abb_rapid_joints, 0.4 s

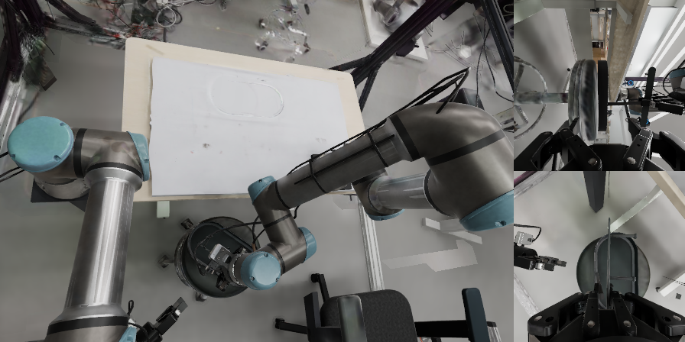R joints 200 -66 119 -143 -90 -121, -301 4 -12, 0 1 -100, 78 -63 -1, 18. L joints -93 -16 84 -68 -41 -90, -399 117 -164, 61 -79 0, 0 0 100, 87. Camera -251 209 846, 27 -36 -89, -10 -93 34
T_ROB_R: MoveAbsJ [200.4,-66.3,119.3,-143.4,-90.0,-120.7], vmax, fine, tool0;
T_ROB_R: g_MoveTo 18.3;
T_ROB_L: MoveAbsJ [-92.9,-16.5,84.1,-68.0,-41.1,-89.6], vmax, fine, tool0;
T_ROB_L: g_MoveTo 87.4;

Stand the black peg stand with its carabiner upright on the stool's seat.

T_ROB_R: MoveAbsJ [200.4,-65.7,119.3,-143.9,-90.0,-120.7], vmax, fine, tool0;
T_ROB_R: g_MoveTo 0.0;
